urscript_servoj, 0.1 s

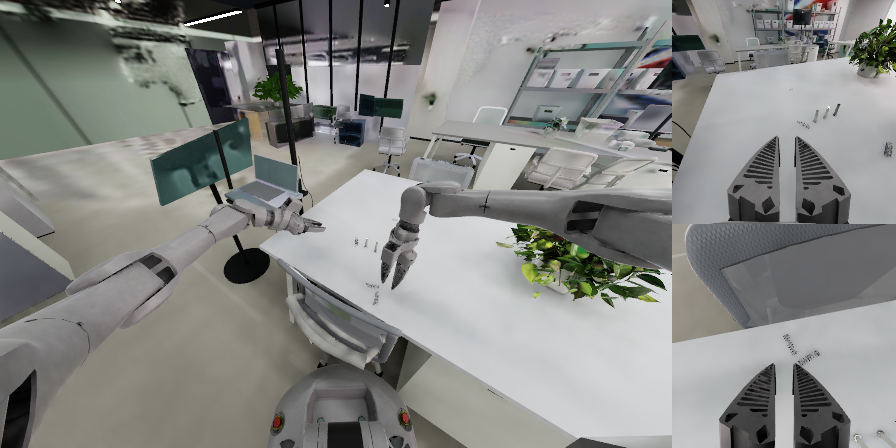R joints 27 -54 -97 -98 0 1 76, 454 -179 71, -15 10 -98, 72 70 -3, 31. L joints 5 38 48 -64 -32 17 -46, 709 78 130, 44 -72 -54, -86 -51 0, 28. Base. Camera 53 25 666, 78 -2 -62, -2 -100 0
servoj([0.4752, -0.9343, -1.6863, -1.7021, 0.0003, 0.0134, 1.3305]) # right
rq_move(190) # right
servoj([0.0863, 0.6695, 0.8441, -1.1242, -0.5671, 0.2934, -0.8015]) # left
rq_move(195) # left
set_base([0.000, 0.000, 0.0000])

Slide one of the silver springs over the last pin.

servoj([0.5252, -0.7544, -1.7807, -1.3686, 0.0919, 0.4192, 1.3505]) # right
rq_move(186) # right
servoj([0.0861, 0.6695, 0.8442, -1.1241, -0.5660, 0.2934, -0.8028]) # left
rq_move(191) # left
set_base([0.000, 0.000, -0.0003])
